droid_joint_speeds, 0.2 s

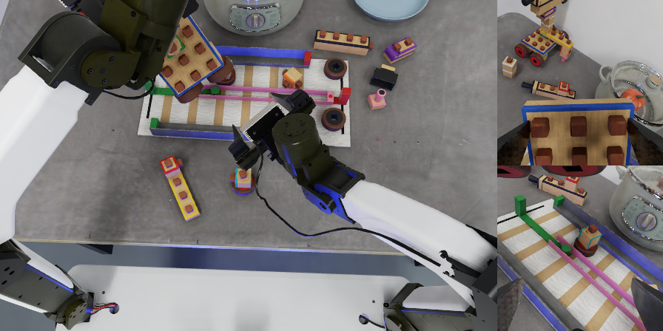R joints 43 84 46 13 11 -9, 343 -24 151, 75 48 -45, 62 -75 22, 87. L joints -39 98 115 -62 -44 -59, 398 140 353, 81 22 -54, 45 -83 34, 77. Camera -2 -28 795, 35 2 -94, 3 -100 -1

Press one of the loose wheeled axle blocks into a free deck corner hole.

[-0.53, 0.46, 0.38, 0.00, -0.97, -0.33, 0.44, -0.01, 0.01, 0.00, -0.03, -0.01, -0.01, 0.59]
